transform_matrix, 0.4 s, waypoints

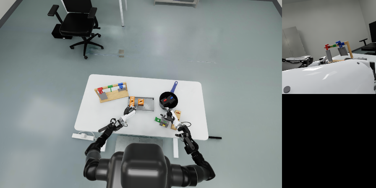R 416 -155 127, 38 88 30, 90 -29 -32, 60, tips -52 97 196, -53 188 183, -63 128 153, -84 130 144, -104 131 134. L 492 107 16, 91 2 -41, 2 -100 -1, 42, tips 39 121 193, 43 187 193, 56 130 159, 76 134 150, 96 137 141. Camera 67 10 1147, 43 2 -90, 7 -100 2
right matrix: 0.190 0.904 0.383 0.416 -0.389 -0.288 0.875 -0.155 0.901 -0.315 0.297 0.127; gripper: 0.060; thumb: -0.052 0.097 0.196; index: -0.053 0.188 0.183; middle: -0.063 0.128 0.153; ring: -0.084 0.130 0.144; little: -0.104 0.131 0.134
left matrix: 0.406 0.024 0.914 0.492 0.004 -1.000 0.024 0.107 0.914 -0.006 -0.406 0.016; gripper: 0.042; thumb: 0.039 0.121 0.193; index: 0.043 0.187 0.193; middle: 0.056 0.130 0.159; ring: 0.076 0.134 0.150; little: 0.096 0.137 0.141

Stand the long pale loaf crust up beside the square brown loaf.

right matrix: 0.190 0.904 0.382 0.416 -0.389 -0.288 0.875 -0.155 0.901 -0.315 0.297 0.127; gripper: 0.065; thumb: -0.052 0.098 0.196
left matrix: 0.405 0.024 0.914 0.492 0.005 -1.000 0.024 0.107 0.914 -0.005 -0.405 0.008; gripper: 0.000; thumb: 0.039 0.120 0.193
